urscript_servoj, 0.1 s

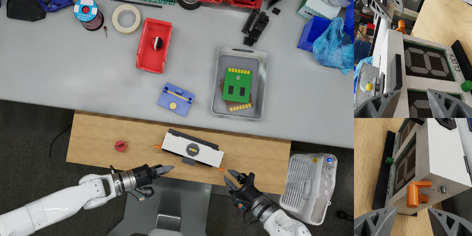R joints -28 24 -3 -137 22 -7 24, 294 -189 15, 46 60 -65, 87 -16 47, 27. L joints -28 -9 77 -134 24 -7 16, 294 22 10, 39 -86 -32, -36 18 -92, 25. Camera 419 25 1004, 6 1 -100, 15 -99 0
servoj([-0.4972, 0.4267, -0.0456, -2.3989, 0.3916, -0.1300, 0.4258]) # right
rq_move(165) # right
servoj([-0.4917, -0.1602, 1.3468, -2.3328, 0.4165, -0.1299, 0.2869]) # left
rq_move(170) # left

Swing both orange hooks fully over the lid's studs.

rq_move(162) # right
servoj([-0.6246, 0.2474, 1.1827, -2.3669, 0.1493, -0.2879, -0.2897]) # left
rq_move(169) # left
